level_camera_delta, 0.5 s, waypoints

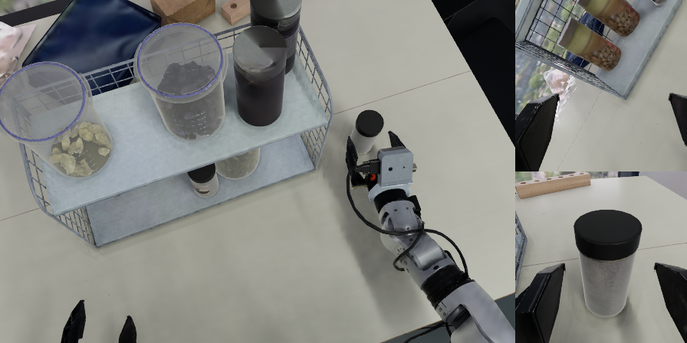R 189 783 341, -15 21 97, 99 1 15, 65. L -210 730 52, 0 23 97, 57 80 -18, 79. Camera 846, 0 94 34, 100 0 0

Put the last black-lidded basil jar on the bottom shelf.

R498511517497499498501 L500500500500500500501
